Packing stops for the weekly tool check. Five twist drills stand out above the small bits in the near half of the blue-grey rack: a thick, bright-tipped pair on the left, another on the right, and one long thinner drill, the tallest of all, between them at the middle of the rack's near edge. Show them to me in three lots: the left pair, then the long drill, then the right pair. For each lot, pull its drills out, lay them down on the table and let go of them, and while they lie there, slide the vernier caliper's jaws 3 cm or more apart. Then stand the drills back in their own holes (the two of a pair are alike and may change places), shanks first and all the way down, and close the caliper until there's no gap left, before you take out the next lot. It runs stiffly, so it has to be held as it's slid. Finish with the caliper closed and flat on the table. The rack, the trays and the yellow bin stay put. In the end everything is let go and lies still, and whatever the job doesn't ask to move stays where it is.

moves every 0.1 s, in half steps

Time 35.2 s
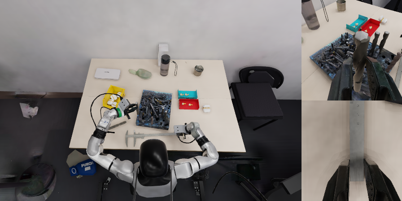C564 R544767317459591499495499600017e577715274 L477709345579534551555497416016e427697278

L525492514508500495490
L514502507508500497490
L504516506508498499490
L504528502506500498490
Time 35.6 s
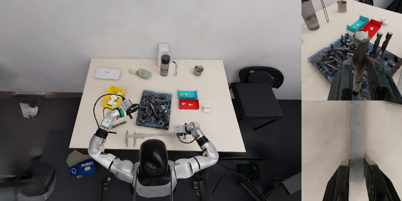C564 R544767317459591499495499600017e577715274 L479714346579533552556497417016e427700279

L504528502506502498490
L504526502508502499490
L506518502508502499490
L504514502508500499490
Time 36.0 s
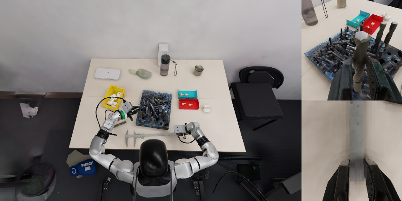C564 R544767317459591499495499600017e577715274 L479721346579533552555497417016e427703279

L506504502506502498490
L504498502506502498490
L504490502506502498490
L502486502506500498490
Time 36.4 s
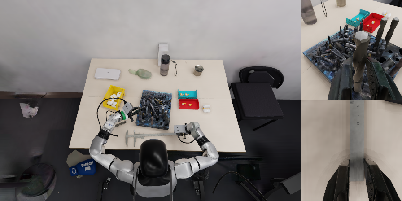C564 R544767317459591499495499600017e577715274 L480724346579532551555497417016e427705279

L502484502506500498490
L502484502
L502484502506502498490
L502486502
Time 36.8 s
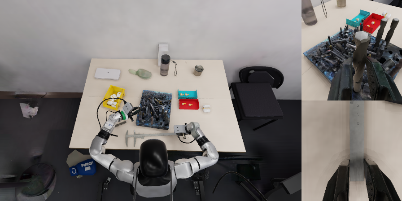C564 R544767317459591499495499600017e577715274 L480723346580532552555498416016e427705279

L500488502
L500488502
L500490502
L500494502
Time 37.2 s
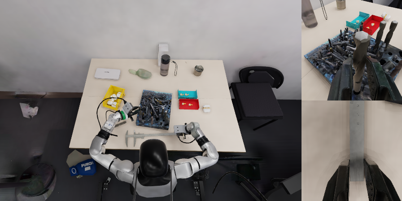C564 R544767317459591499495499600017e577715274 L480722346580531552554499416016e427705279

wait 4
L500506500
L498512498
L498514498
L498520496
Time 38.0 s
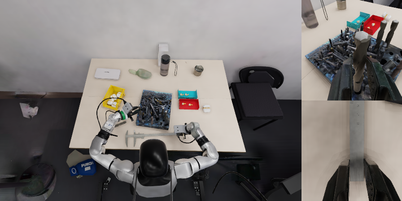C564 R544767317459591499495499600017e577715274 L480722346580530552555500416016e427705279

L496522496
L498522496
L500518498
L500514498
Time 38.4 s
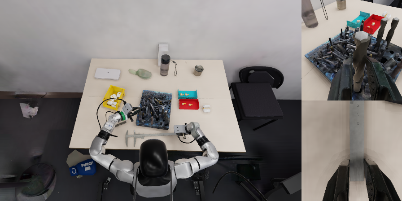C564 R544767317459591499495499600017e577715274 L479724346580530552554500416016e427706278

L500512498
L500512498
L498512498
L500512498
L500514496
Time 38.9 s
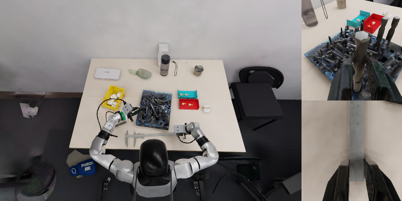C564 R544767317459591499495499600017e577715274 L479725346580530552555500416016e427706278

L500514498
L500514498
L502512500
L500514500
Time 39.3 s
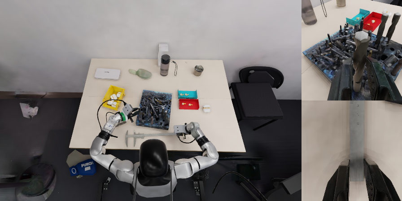C564 R544767317459591499495499600017e577715274 L479727346580530552554499416016e427707278

L500516500
L498520500
L498518500
L498518500
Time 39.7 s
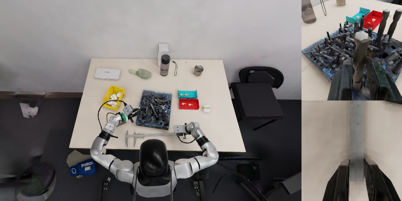C564 R544767317459591499495499600017e577715274 L479729346580530552554499416016e427708278

L500518500
L500518500
L500518500
L500516500
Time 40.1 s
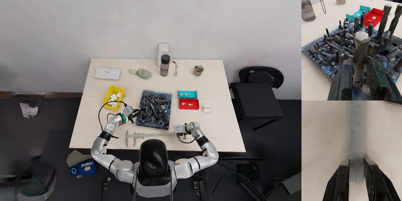C564 R544767317459591499495499600017e577715274 L479732346580530552554499416016e428710279

L500516500
L500516500
L500516498
L500516498
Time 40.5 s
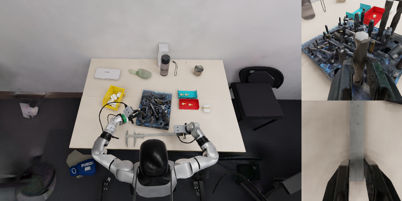C564 R544767317459591499495499600017e577715274 L479735346580530552554499416016e428711279

L500516500
L500518500
L498516498
L500500500500500500490
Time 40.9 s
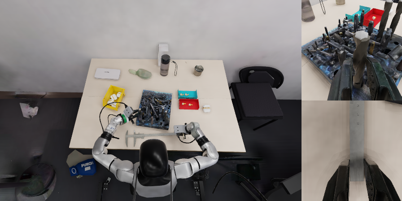C564 R544767317459591499495499600017e577715274 L480735346581528552554500416016e428712279

hold
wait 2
L498502500500500500523
L498502500500500500523
L500502500500500500518
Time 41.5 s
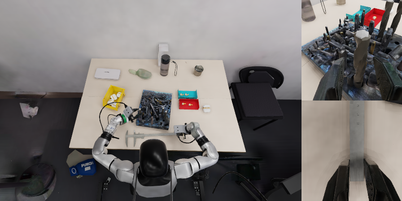C564 R544767317459591499495499600017e577715274 L479735346581528552554500416036e428712279

hold
hold
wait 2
L494500496
L488498493
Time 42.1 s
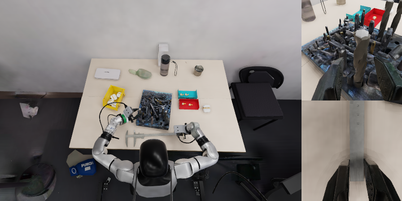C564 R544767317459591499495499600017e577715274 L479735346581528552554500416037e428712278

L479496486
L473492482
L460492475496500506500
L452490470493502512500
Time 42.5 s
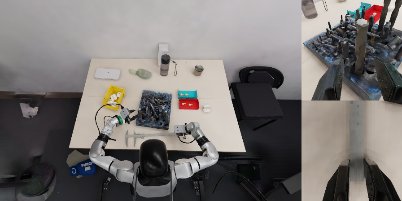C564 R544767317459591499495499600017e577715274 L473734343579531552554501416037e426709275

L438498473482502529500
L430510477473504542500
L421518480466504554500
L413530478462500557500
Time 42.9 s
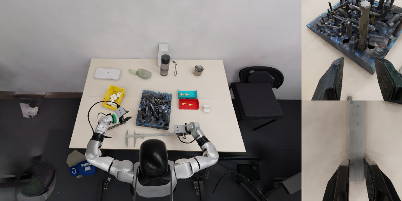C564 R544767317459591499495499600017e577715274 L464733339573551545551504414037e424702273

L409534477462498559500
L409538477461498561500
L413546480461498561500
L415552478461500561500
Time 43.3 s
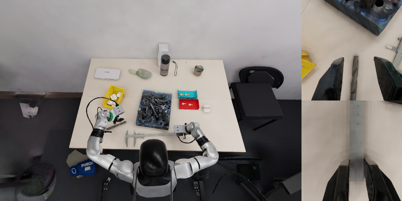C564 R544767317459591499495499600017e577715274 L449738336547584528547504412037e427697278

L417558478463498561500
L419558480465498562500
L425562480465500562500
L425564482467500564500
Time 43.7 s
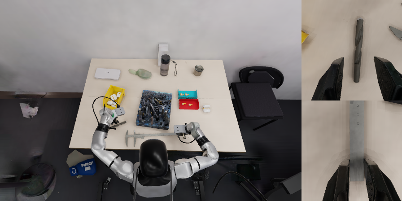C564 R544767317459591499495499600017e577715274 L439747334519598511544502410037e431697284

L429558483470498560500
L431552485472498556500
L441540490479498547500
L445532490481498541500
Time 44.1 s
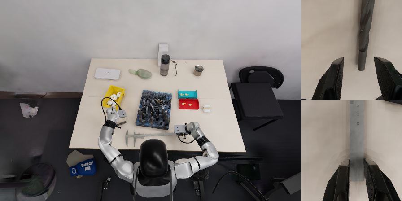C564 R544767317459591499495499600017e577715274 L431758332486599494541500409037e438701291

L455522489486498531500
L463514489490498525500
L473506492495496516500
L480502495497496510500
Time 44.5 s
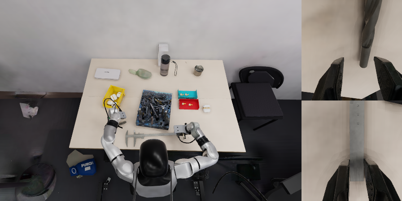C564 R544767317459591499495499600017e577715274 L427761331477597489541499409037e441703293

L482500497497498508500
L484498495497498508500
L486498495498498506500
L486498495498498506500
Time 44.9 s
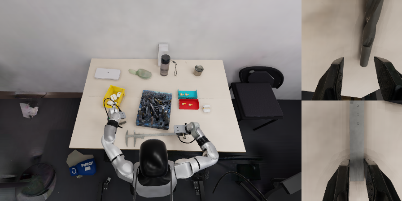C564 R544767317459591499495499600017e577715274 L426761331476596488541499409037e441704293

L488498497
L492498499
hold
hold
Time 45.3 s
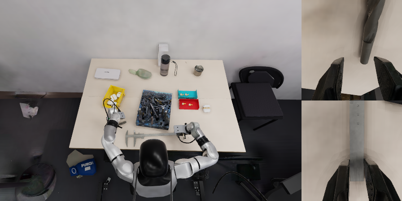C564 R544767317459591499495499600017e577715274 L425761330474596487542499409037e441704294

hold
hold
L518500503
L532498506
L553498510500502500500
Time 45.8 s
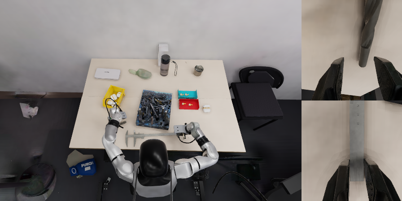C564 R544767317459591499495499600017e577715274 L429761331474596487541499409037e443704294

L563498513
L559500510500502500500
L547498509
L534498506
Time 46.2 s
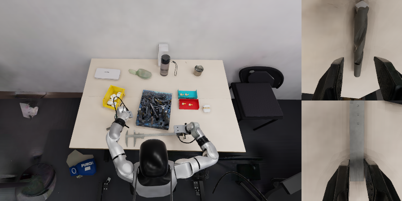C564 R544767317459591499495499600017e577715274 L439761333474596487539498408037e447704297

L524498506
L510498503
L504498502e504488502
Le502488502
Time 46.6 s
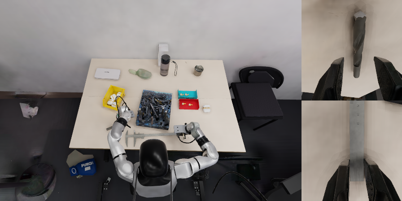C564 R544767317459591499495499600017e577715274 L441760333473596488540499408037e449704298

hold
hold
hold
hold
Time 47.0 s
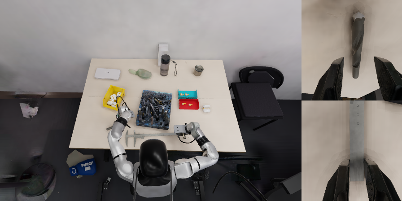C564 R544767317459591499495499600017e577715274 L441761333474596487540499408037e450703298

L500508502
L500516502
L498528500
L496536498
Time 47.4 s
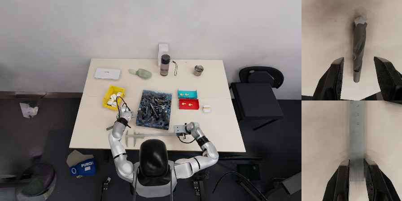C564 R544767317459591499495499600017e577715274 L441764333474596487540499408037e450705298

L498532500
L498528500
L498520498
L498516498
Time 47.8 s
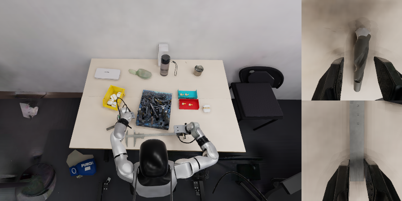C564 R544767317459591499495499600017e577715274 L441768334474596488540499408037e452708298

L498508498500498500463
L498506498500498500463
L500506496500500500477
L500506496498500500485
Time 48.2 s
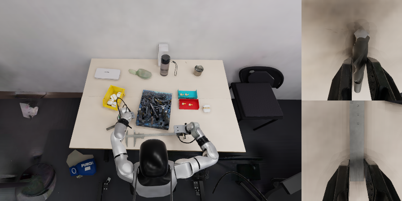C564 R544767317459591499495499600017e577715274 L441768334474596488540500408016e452708298

L500506494498500500485
L500506494498500500485
L500504494
L500502494
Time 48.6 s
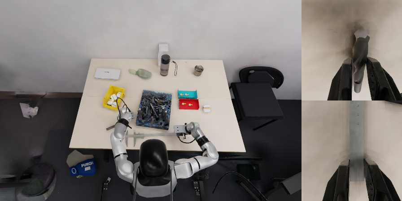C564 R544767317459591499495499600017e577715274 L441768334473596489540500408016e452708298

L500488496
L500476496
L504444498505498492490
L506414504515498487490
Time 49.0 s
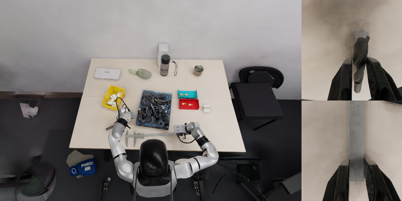C564 R544767317459591499495499600017e577715274 L440763333476596489541500409016e448704297

L524390504528498472490
L546380501537502459490e430416447
L554376502544502449490e433430435
L560378502544502447490
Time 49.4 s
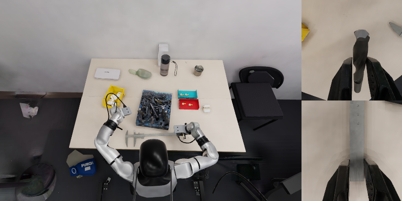C564 R544767317459591499495499600017e577715274 L443744333495600507544509411016e436691289

L564388503544500447490
L566386505546498447490
L568396505544494445490
L568404503544492443490
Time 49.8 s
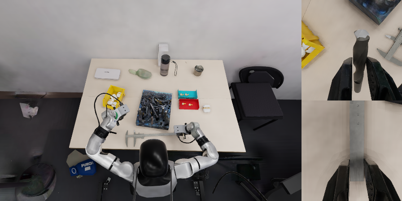C564 R544767317459591499495499600017e577715274 L452726333527590535554516417016e428688277

L570416501540490441490
L572420499540488441490
L578424502541486439490
L580424504541484439490
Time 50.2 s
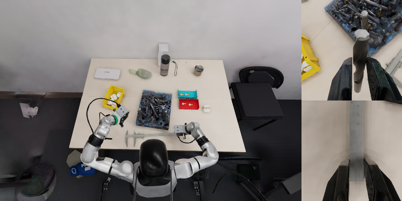C564 R544767317459591499495499600017e577715274 L462716333548568556568512427016e424690270

L589430515541482439490
L594434525540478441490e494528500
L590450535534476450490e502542530
L581454540529476460490
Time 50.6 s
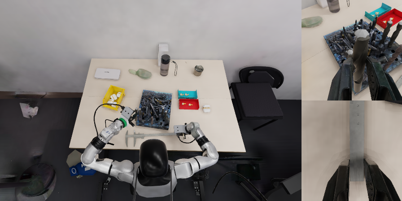C564 R544767317459591499495499600017e577715274 L477712337556541572579501439016e423695270

L558460536524480478490
L536482527513482489490
L513500517508480497490
L507508509506476498490
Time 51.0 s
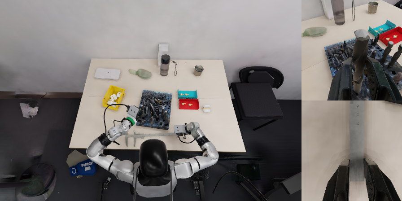C564 R544767317459591499495499600017e577715274 L484711342549533581586500449016e426701277

L500520504506464498490
L498532502504456498490
L494536502504454496490e530560534
L492530503508452499490e538564535
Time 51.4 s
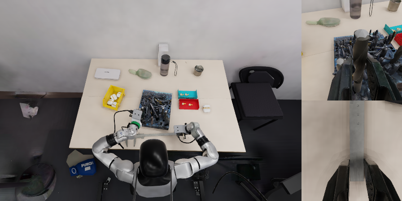C564 R544767317459591499495499600017e577715274 L485721341528535590596499471016e430708282

L490518505508458501490
L487506507512464501490
L488506505508474501490
L492502503506482498490
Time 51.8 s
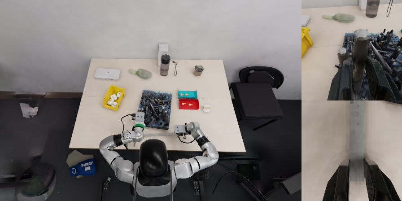C564 R544767317459591499495499600017e577715274 L484724342511533594599500488016e435715286

L492494503506488498490
L496492502506494498490
L498488502506498498490
L500488502
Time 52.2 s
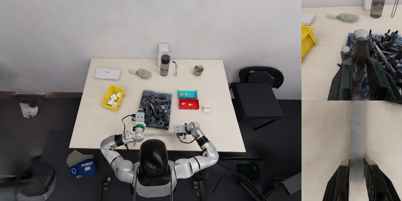C564 R544767317459591499495499600017e577715274 L483725342506533594600500493016e436716287

L500488502
L500488502
L500488502
L500490502
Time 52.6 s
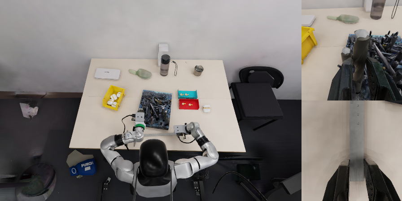C564 R544767317459591499495499600017e577715274 L483724342506531595600500493016e436716287

L500494500
L500496500
hold
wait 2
L500506500
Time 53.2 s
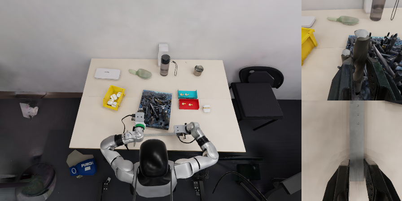C564 R544767317459591499495499600017e577715274 L483724342506531595600500493016e436716287

L498512498
L498512498
L500514498
L500516498
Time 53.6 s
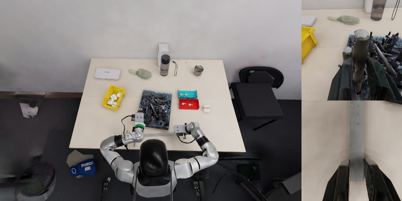C564 R544767317459591499495499600017e577715274 L482725342506530595600499494016e436718286

L500514498
L500510498
L502506498
L502506498
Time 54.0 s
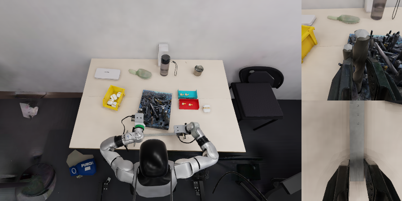C564 R544767317459591499495499600017e577715274 L482726342506530595600499494016e436718285

L502504498
L502504498
L502504498
L502506498
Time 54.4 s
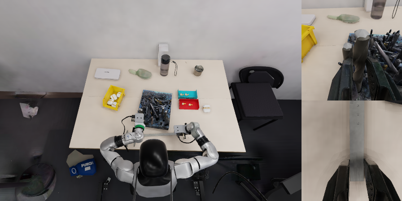C564 R544767317459591499495499600017e577715274 L482727342506530595600500494016e436718285

L502508500
L500512500
L500512500
L498514502
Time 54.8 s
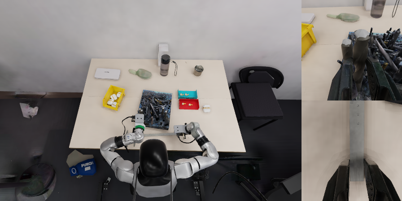C564 R544767317459591499495499600017e577715274 L482728342506530595600500493016e436719285

L500516502
L500516502
L500514500
L500516500
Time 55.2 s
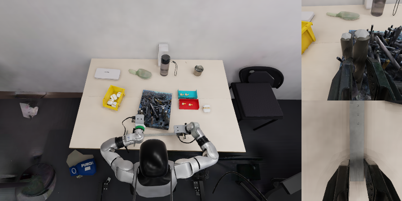C564 R544767317459591499495499600017e577715274 L482731342506531595600500493016e436721284

L500514500
L500516502
L500516502
L500516500
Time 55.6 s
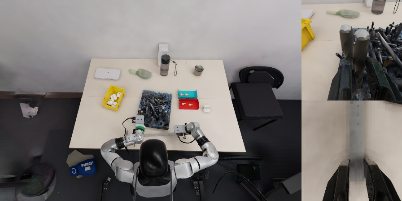C564 R544767317459591499495499600017e577715274 L482734342506531595600500493016e436722283

L500514500
L500514500
L500514500
L500516500
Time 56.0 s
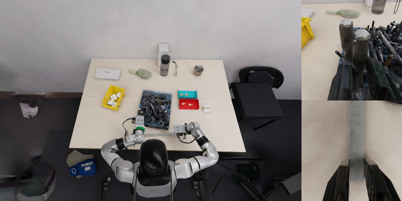C564 R544767317459591499495499600017e577715274 L482735342506529595600499494016e436723282

L500522500
L500524498
L500500500500500500490
L500500500
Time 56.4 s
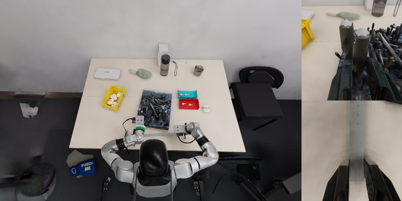C564 R544767317459591499495499600017e577715274 L482735343506527596600499494016e436724282

hold
hold
hold
L500502498500500500523
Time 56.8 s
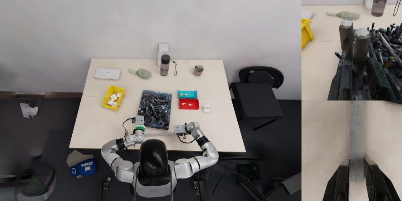C564 R544767317459591499495499600017e577715274 L482735343506527596600498494016e436724282

L500502500500500500523
L500502500500500500518
hold
hold
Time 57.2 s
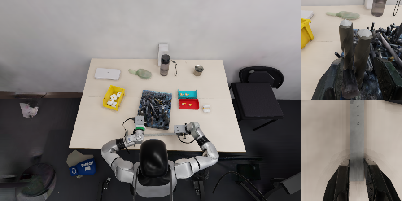C564 R544767317459591499495499600017e577715274 L482735343506528596600498494037e436724282

hold
hold
L499500492
L499498486
L500494474
